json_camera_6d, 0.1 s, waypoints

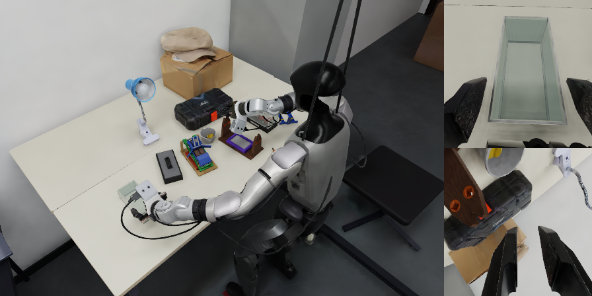R -2 -136 1294, -73 7 68, -68 -13 -72, 21. L -259 181 1100, -59 -6 81, 71 -50 49, 82. Camera 961, 0 -71 -71
{"right": {"position": [-0.002, -0.136, 1.294], "rotation": [-0.043, 0.989, -0.141, -0.685, -0.132, -0.717], "gripper": 0.021}, "left": {"position": [-0.259, 0.181, 1.100], "rotation": [-0.375, -0.864, -0.336, 0.715, -0.500, 0.489], "gripper": 0.082}}

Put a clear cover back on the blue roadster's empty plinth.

{"right": {"position": [-0.003, -0.136, 1.294], "rotation": [-0.045, 0.989, -0.143, -0.682, -0.135, -0.719], "gripper": 0.021}, "left": {"position": [-0.263, 0.190, 1.114], "rotation": [-0.378, -0.869, -0.318, 0.719, -0.492, 0.491], "gripper": 0.082}}
